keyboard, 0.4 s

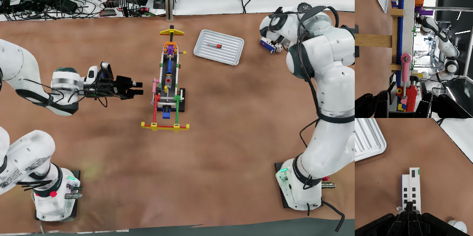R 526 1126 1000, 0 93 37, 67 -28 69, 0. L -150 969 597, 100 3 -1, 3 -100 6, 49. Camera 1221, 0 90 43, 100 0 0

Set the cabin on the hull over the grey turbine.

R> a1 f1 z40
